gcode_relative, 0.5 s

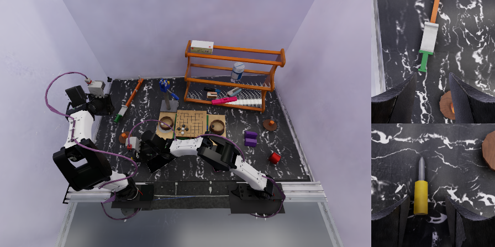R 178 307 19, -5 90 -43, 100 5 0, 48. L 384 433 172, 78 -7 -62, -9 -100 0, 42. Camera -117 18 845, 51 3 -86, 0 -100 -4

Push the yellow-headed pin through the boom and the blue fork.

T1 G91 G1 X-0.2 Y-0.4 Z0.2 A0.0 B0.0 C0.0 S44.1
T2 G91 G1 X0.0 Y0.0 Z0.0 A0.0 B0.0 C0.0 S42.1
